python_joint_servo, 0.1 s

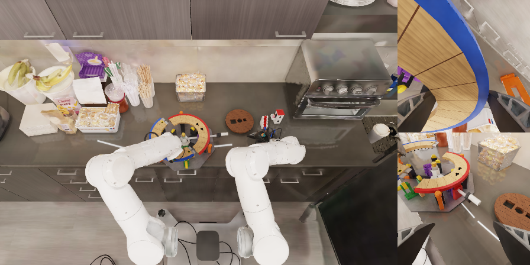R joints -137 108 47 -109 -175 -43 83, 471 -187 176, 48 62 -61, 79 -61 0, 77. L joints 125 68 -113 -113 -18 14 -48, 462 240 117, 39 32 -86, -64 76 -1, 60. Camera -111 26 1234, 51 1 -86, 1 -100 -1
right.servo_j([-2.395, 1.883, 0.814, -1.909, -3.051, -0.758, 1.444])
right.gripper.move(0.077)
left.servo_j([2.183, 1.192, -1.973, -1.966, -0.319, 0.252, -0.842])
left.gripper.move(0.060)

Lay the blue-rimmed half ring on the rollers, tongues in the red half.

right.gripper.move(0.078)
left.servo_j([2.212, 1.212, -1.989, -1.936, -0.320, 0.252, -0.838])
left.gripper.move(0.019)
